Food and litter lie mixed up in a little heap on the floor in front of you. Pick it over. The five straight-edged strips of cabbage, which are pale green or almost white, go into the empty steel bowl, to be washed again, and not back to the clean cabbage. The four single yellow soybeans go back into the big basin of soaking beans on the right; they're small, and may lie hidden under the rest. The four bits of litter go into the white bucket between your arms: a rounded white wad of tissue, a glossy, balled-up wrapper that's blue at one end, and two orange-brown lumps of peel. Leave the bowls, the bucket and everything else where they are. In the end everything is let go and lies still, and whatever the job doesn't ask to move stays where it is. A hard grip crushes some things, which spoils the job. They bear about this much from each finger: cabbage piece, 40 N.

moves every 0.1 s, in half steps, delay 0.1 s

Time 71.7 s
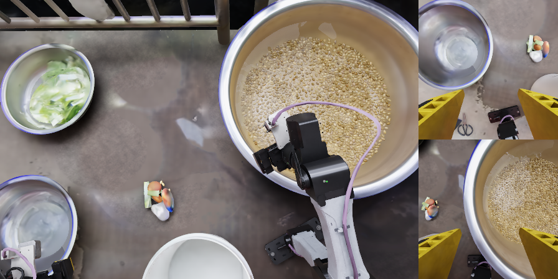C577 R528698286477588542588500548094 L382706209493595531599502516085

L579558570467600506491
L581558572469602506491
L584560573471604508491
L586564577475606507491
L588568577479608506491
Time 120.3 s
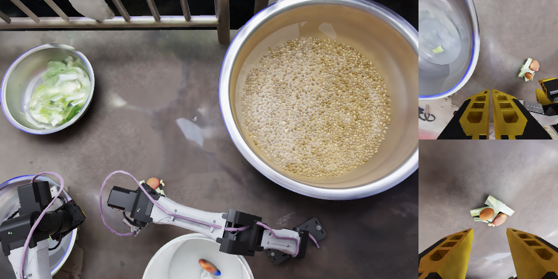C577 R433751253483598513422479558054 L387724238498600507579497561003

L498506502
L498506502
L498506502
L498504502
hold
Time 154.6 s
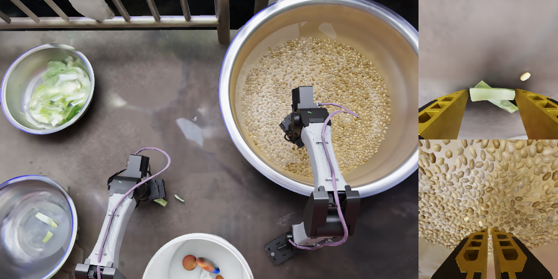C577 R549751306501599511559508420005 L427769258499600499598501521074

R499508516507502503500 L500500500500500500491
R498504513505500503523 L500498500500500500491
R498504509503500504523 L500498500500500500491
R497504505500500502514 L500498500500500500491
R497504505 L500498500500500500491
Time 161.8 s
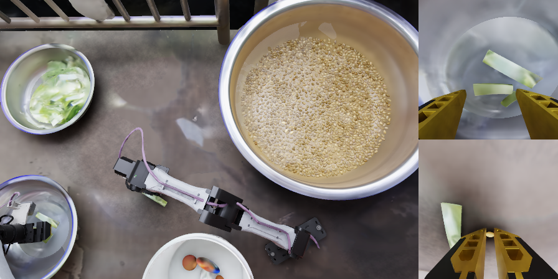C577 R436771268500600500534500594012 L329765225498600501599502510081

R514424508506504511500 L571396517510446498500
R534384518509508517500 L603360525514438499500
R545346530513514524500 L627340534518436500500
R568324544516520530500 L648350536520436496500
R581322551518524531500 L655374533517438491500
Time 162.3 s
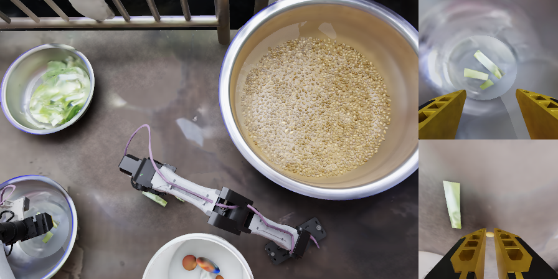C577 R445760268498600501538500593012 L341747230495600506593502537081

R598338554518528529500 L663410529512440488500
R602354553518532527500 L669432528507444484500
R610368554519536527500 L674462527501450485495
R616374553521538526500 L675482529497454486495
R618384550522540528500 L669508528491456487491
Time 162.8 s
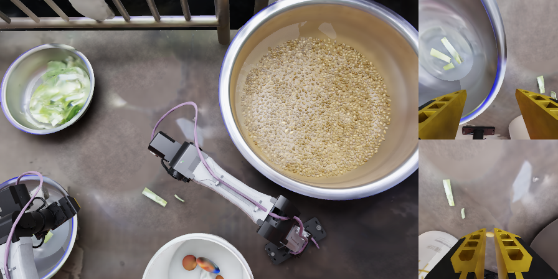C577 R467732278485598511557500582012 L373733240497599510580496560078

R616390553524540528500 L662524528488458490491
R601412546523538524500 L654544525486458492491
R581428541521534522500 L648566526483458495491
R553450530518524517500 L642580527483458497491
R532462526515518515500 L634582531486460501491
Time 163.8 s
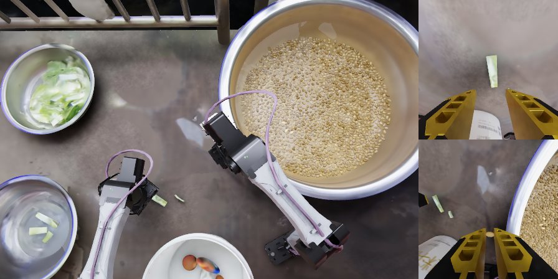C577 R493716287479594526580501561012 L430753254502600499558500581046

R494472513514502509500 L505502503501486504491
R496474511512500508500 L502500500501492504493
R500482508509500506500 L500500498499494504500
R499492506 L499500496499496504500
R501498504 L499500496499496504500
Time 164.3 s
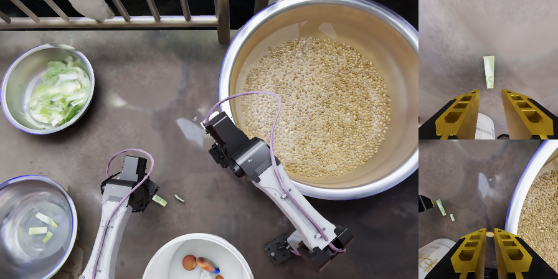C577 R493712289475592531580502560012 L430753255502600500553499585035

L499500496
hold
hold
hold
hold
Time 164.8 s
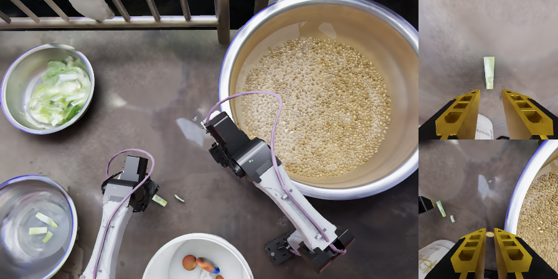C577 R493712289474591532580502560012 L430753255501600500552500585035

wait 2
R515498505500508502500 L501518496
R533496512501516504500 L505536495
R577492528500538512500 L505560495
R610486542501556518500 L506572499
R634502549498568521500 L505568507
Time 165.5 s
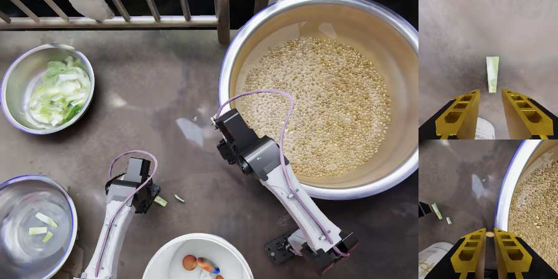C577 R501712292477591534586503550012 L431759253500600497552502585035

R634518551496572521500 L504560511506500499500
R621560544487564515500 L503544516506500499500
R607588538481556508500 L502534512
R596612532474546503500 L502522508
R590624533471542499500 L501516504
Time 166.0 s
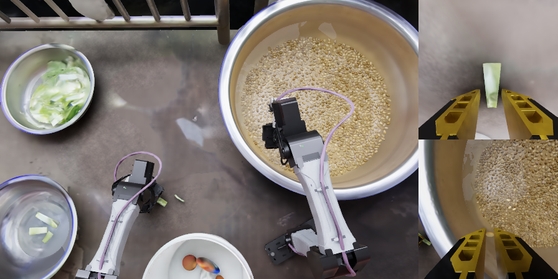C577 R532721300491592537600508506012 L431768254500600499552501585035

R582632533469536500500 L500512502
R577630528471532497500 L500512500
R559610523477524498500 L500512498500500500495
R545592520482518500500 L500512498500500500495
R530566517487512498500 L500512498500500500491
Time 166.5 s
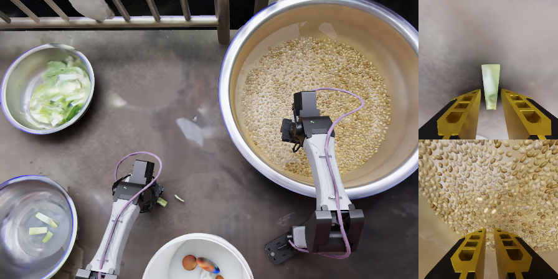C577 R549745304499598519598505482012 L431769254500600500552500585032

R518550511490508500500 L500508500500500500491
R509532504492504500500 L500504500500500500491
R502522500494504499500 L500502500500500500491
R500518498494502499520 L500490498502498500492
R499516496494502499520 L498478498504498499493
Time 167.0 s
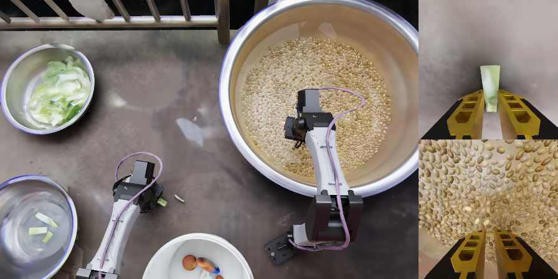C577 R552751306500599517597504478015 L431769254500600499552500585019

R499500494494502501513 L484448493508496498495
R499482494494502501500 L469418490514494497495
R499432494 L437378480520486498506
R498384498500502500500 L406344476526480499500
R498346498504502501512 L380334468528474499500
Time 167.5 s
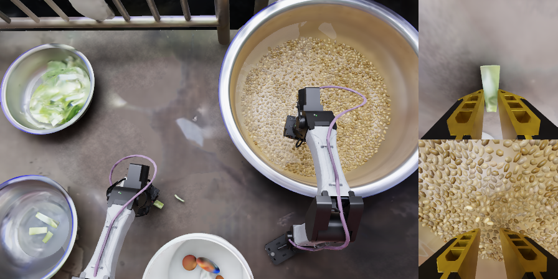C577 R552747307500599516597503478031 L427763252501600503549497587019

R497336486504502501512 L368344459527472501500
R499350472502502502540 L385378455521476502500
R497370466500502500536 L404404456517480503500
R497412462496502501531 L436432466513488502500
R497442466496502501513 L456446474511494502500
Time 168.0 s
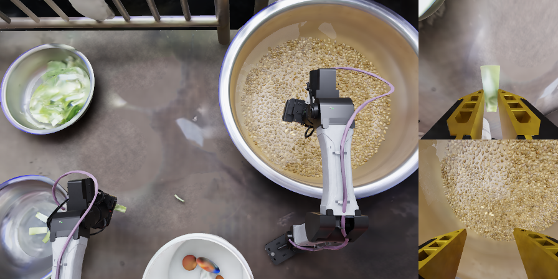C577 R552717310500596526597506478080 L402739246498598518529484594019

R499476472492502502506 L479458484509498502500
R498486478494502501500 L490466490507502503500
R498486488 L496468491506502501500
R498488492 L497468493506502501500
R499486494 L497468493509502502500
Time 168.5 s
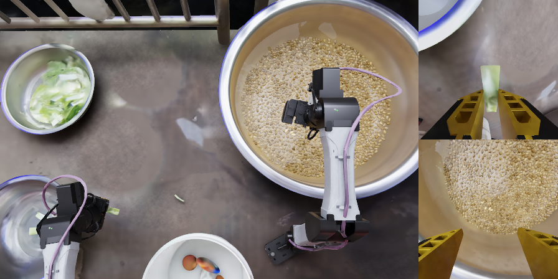C577 R552714307500597524597505478089 L399737245497598518527483595019

R497486494 L497468494509502502500
R497488496 L497470496509502502500
R497494496 L498480498
L498492498
hold
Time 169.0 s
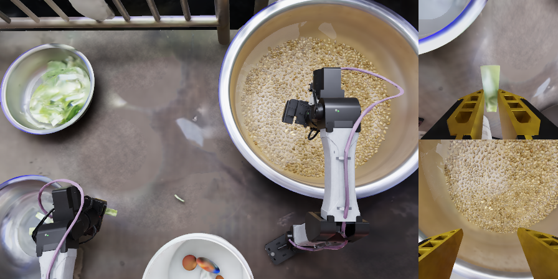C577 R552712307500597524597505477089 L399733244497597522528480594019

hold
hold
L483492495500496500500
L465482488502492502500
L420460475509480502500
L385438465515470505500
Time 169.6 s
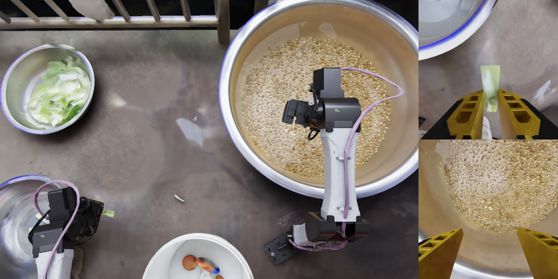C577 R552712306500597524597505477089 L395733242496598521525480595019

L357440455515462505500
L346454451511460506500
L352508451498462500500
L361552454489466494500
L376602459477472488500
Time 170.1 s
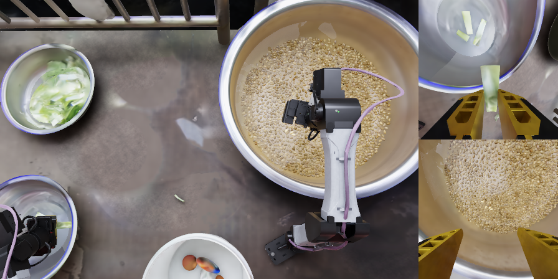C577 R552712306500597524597505477089 L365726231486596524497475597019

L385638463472476481500
L398648469474480481500
L404642476480482481500
L420618485487488486500
L434600495490492490500
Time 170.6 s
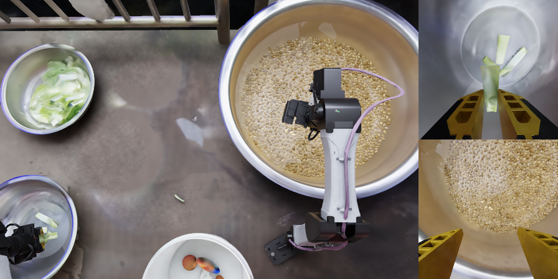C577 R552712306500597524597505477089 L343751220497600504477496597019

L458574502495496493500
L473554505
L487534507
L491522508
L495522507500500498520
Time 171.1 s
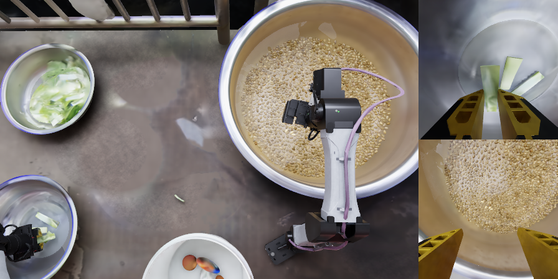C577 R552712306500597524597505477089 L336761219499600500474499597019

L497522505497500496520
L499522504497500496513
L499522504
L501518504
L499510504
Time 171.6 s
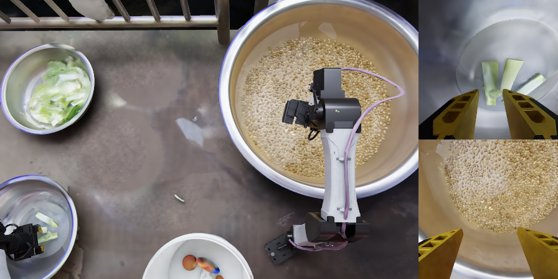C577 R552712306500597524597505477089 L336764219500600500474500597038

L505484507502506502500
L514466509507514505500
L542426516512534508500
L568388524517552513500
L601356535522570518500
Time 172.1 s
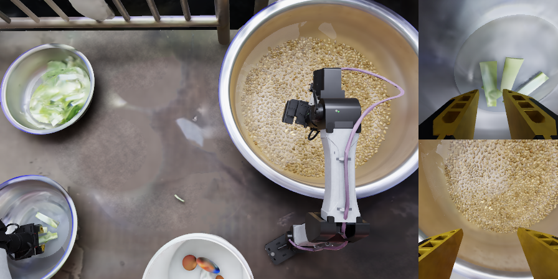C577 R552712306500597524597505477089 L337762220499600500482499598038

L622346541524580520500
L640368540520588517500
L650394536515594513500
L659430534506600511500
L665452531502604510500
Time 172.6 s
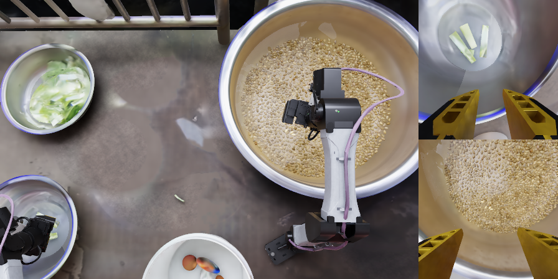C577 R552712306500597524597505477089 L361736229490598517535488593038

L667478531498606509500
L665496529495606507500
L665514529491606506500
L665524529491604504500
L663538529489604504506
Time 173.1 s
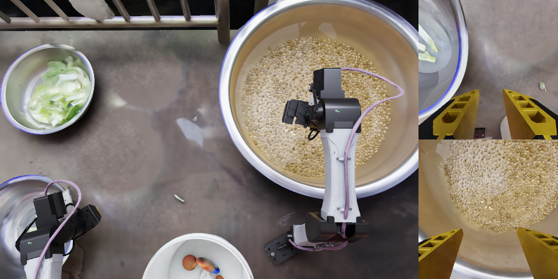C577 R552712306500597524597505477089 L394733238497598518587494550038

L661552532488602502506
L658556537493600503506
L659550540498600502500
L655544545504596501505
L654542549508592498500
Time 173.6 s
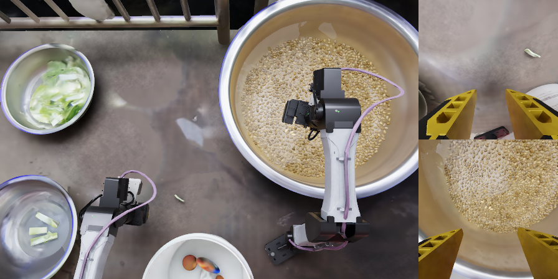C577 R552712306500597524597505477089 L426745244502600508599499486047

L635538545510580498500
L619534538509568496500
L585522526509550494500
L563512520509536494500
L535502514507520495500
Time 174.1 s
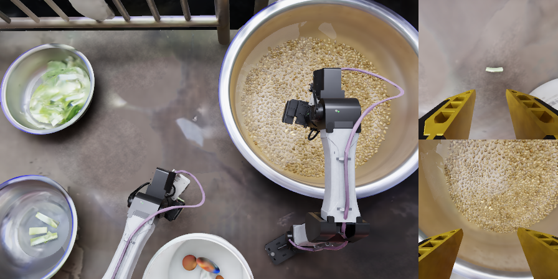C577 R552712306500597524597505477089 L450753250504600509582501443049

L523496512505512493500
L516496509503506493500
L513496506503504493500
L515498501501504494500
L515498501501504494500
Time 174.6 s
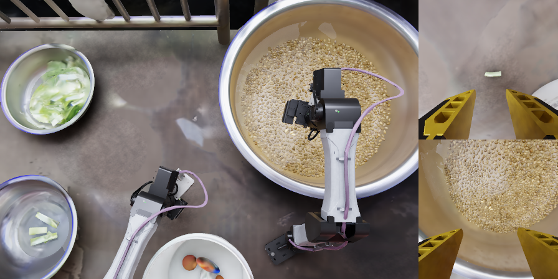C577 R552712306500597524597505477089 L451753252505599511579502439049

L512500500
L508500500
L506500501
hold
hold
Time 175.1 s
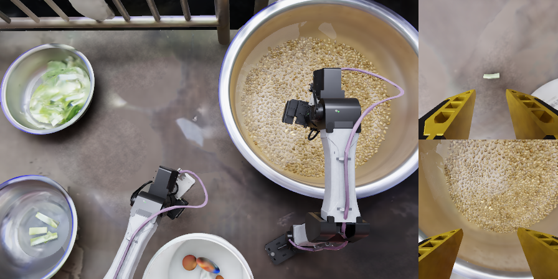C577 R552712306500597524597505477089 L452753252508599511578501438049

hold
hold
L499518496500496500500
L499536494500492500500
L499558496500490500500
L500568502500490500500
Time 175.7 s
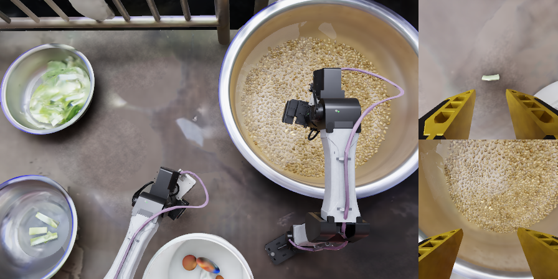C577 R552712306500597524597505477089 L452757251508599510578500438049

L504560509504492499500
L505558513504494501500
L502546510
L500532508
L497520505
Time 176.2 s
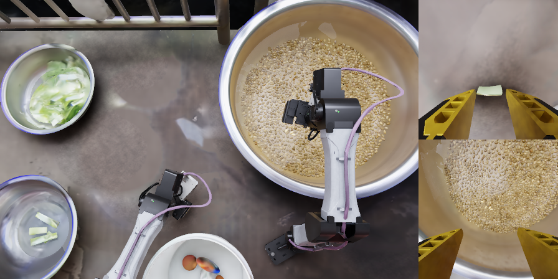C577 R552712306500597524597505477089 L454767252508599511579500439049

L494512501
L494512499498494502500
L493512495496494503500
L493512495496494503495
L493512495496496503495
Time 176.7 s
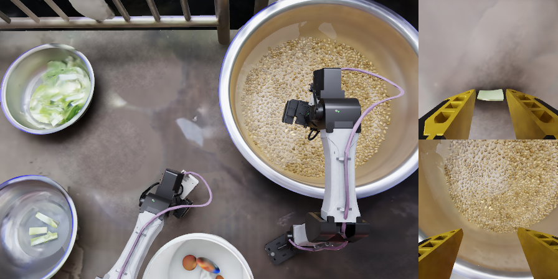C577 R552712306500597524597505477089 L454768253509599512580500439049

L493510495498496502491
L493508495498498502491
L493506497498498502491
L496500501500498502491
L498500500500500502491
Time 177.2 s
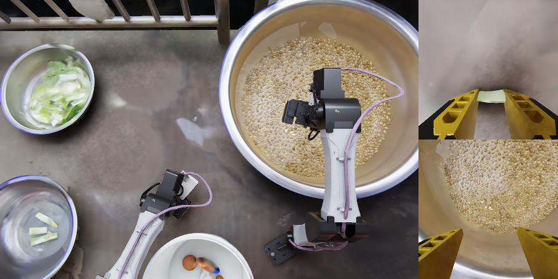C577 R552712306500597524597505477089 L454769252508599511580500441038

L498500500500500502495
L498500500500500500495
L498500500500500500495
L498500500500500500506
L498490498
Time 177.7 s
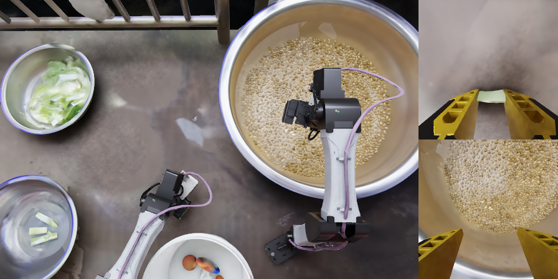C577 R552712306500597524597505477089 L454769252508599511581500441038

L496478499
L475452495498498500500
L455426490498496500500
L414398486500488500500
L383370486504482499500
L356356483508478500500
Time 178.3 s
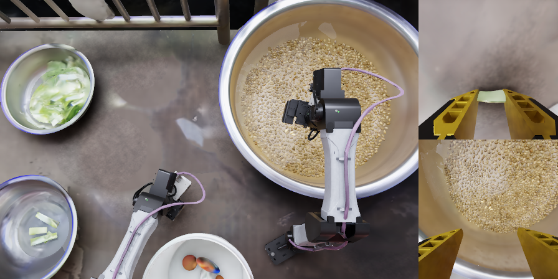C577 R552712306500597524597505477089 L446765250506600507584499445038

L344362473508476500500
L347380467509478502500
L350392464507478503500
L376408469509482502500
L397418473509486502500
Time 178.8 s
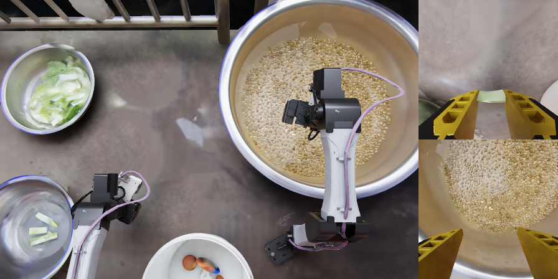C577 R552712306500597524597505477089 L413746246502599511593502465038

L431432481511492502500
L455438488511496502500
L480448494510500500500
L491452498510502500500
L498456498510504500500
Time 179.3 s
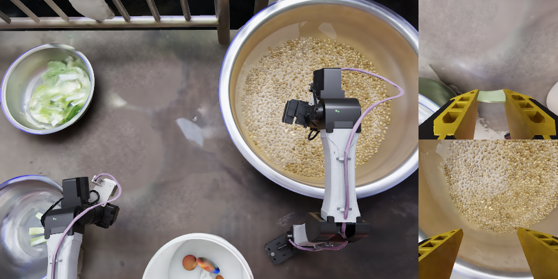C577 R552712306500597524597505477089 L401741243500599511596503472038

L500458500510504500500
L498458502512504500500
L498456502512502500500
L498460502512502500500
L500474502508502500500
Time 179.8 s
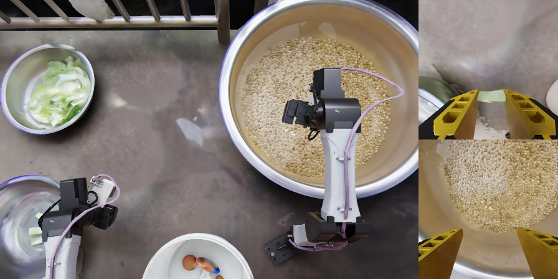C577 R552712306500597524597505477089 L401738243500599513596504471038

L502492502
L504504501
L504508501
L502508502
L502508502
L502508502
L502506502
L500508502
L500508502
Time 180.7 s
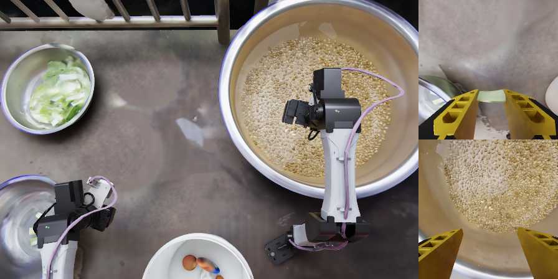C577 R552712306500597524597505477089 L401734243500599516595505471038

L500506502
L500506502
L500506502
L500504502
hold
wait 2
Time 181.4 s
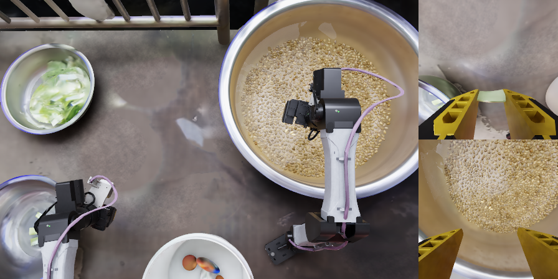C577 R552712306500597524597505477089 L401735243500599515595504471037

hold
L481494498498496498500
L460488494496492499500
L411476483491480498500
L367470467487472498500
L337476456485468499500
L329488448483468497500
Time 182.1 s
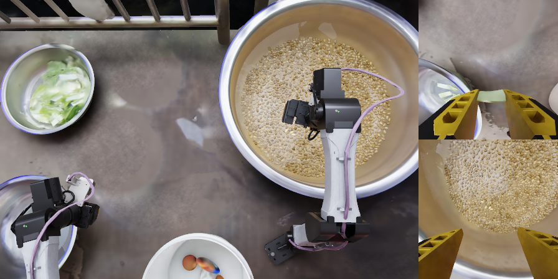C577 R552712306500597524597505477089 L385731244499599516598504482037

L341528445481474496500
L349560448480478494500
L362592451480484494500
L364604459483486497500
L372608468488490500500
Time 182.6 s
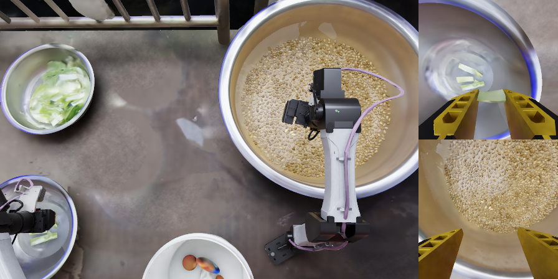C577 R552712306500597524597505477089 L351739236499600507600500504037

L373606476493492505500
L393594482495496507500
L409582485498498509500
L437556492498502509500
L456536494500504508500
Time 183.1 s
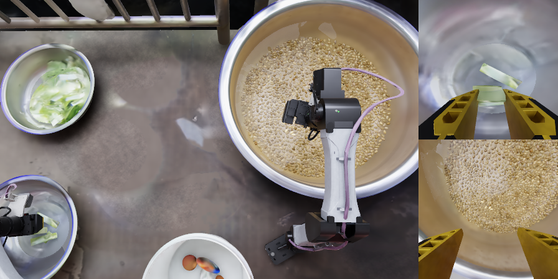C577 R552712306500597524597505477089 L330761231500600502599500511037

L473516497499504506500
L483506495
L488504492497500505520
L492506489496500503520
L494506489496500501513
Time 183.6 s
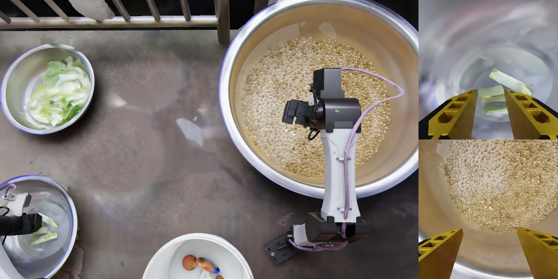C577 R552712306500597524597505477089 L326763232497600504600502509050

L495506487
L497506486
L500506490
L502486491498500502500
L505464495501500504500
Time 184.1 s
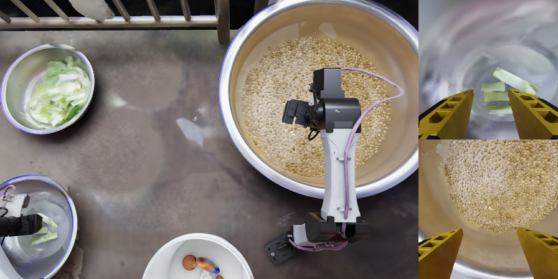C577 R552712306500597524597505477089 L325763231496600503600503509056

L504410497511500512500
L500350502520500521500
L501314504528500527520
L499302504530500531520
L499340504526500528524
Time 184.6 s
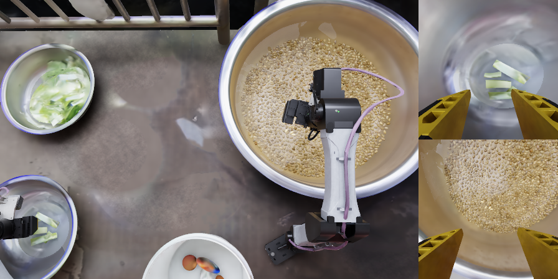C577 R552712306500597524597505477089 L325750230490599508599509509071

L501384504520500521514
L502432502512500512507
L503456504507500507500
L503460504507500507500
L503460504507500507500
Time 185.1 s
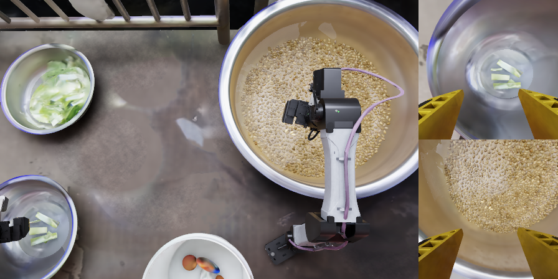C577 R552712306500597524597505477089 L325736231482597515598516510089

L501464504507500507500
L501464504507500507500
L501464504507500507500
L501466504507500507500
L501472504507500505500
L501484504
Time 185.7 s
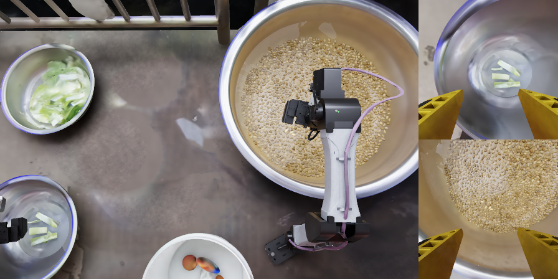C577 R552712306500597524597505477089 L325733231480596517598518511089

L499498504
L501508504
L501508504
L501508504
L501508504
L501508504
L500508502
L500508502
L500508500
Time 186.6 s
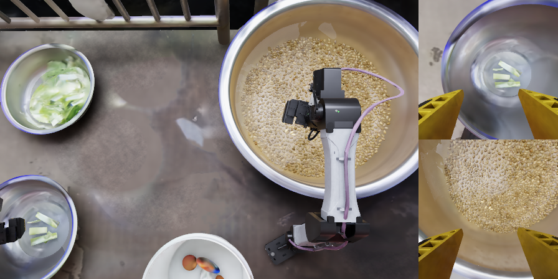C577 R552712306500597524597505477089 L325731231479596519597520511089

L502508500
L500508500
L502508500
L500508500
L500508500
L500508500
L500508498
L500508500
L500506500
L500506500
L500506500
L500504498
hold
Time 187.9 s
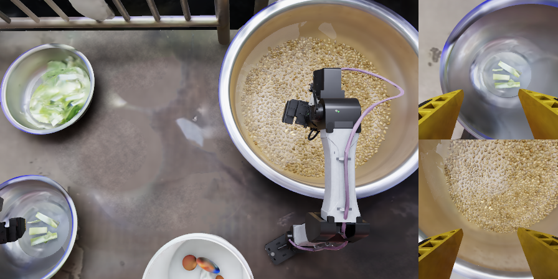C577 R552712306500597524597505477089 L325731231479596519598519511089

hold
hold
hold
hold
hold
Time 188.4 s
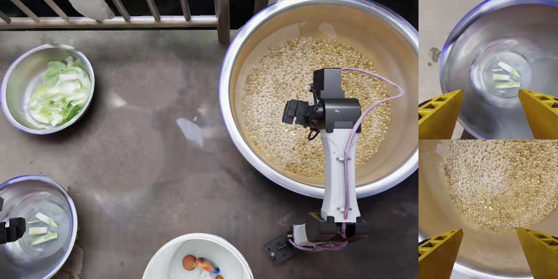C577 R552712306500597524597505477089 L325731231479596519598519511089

done
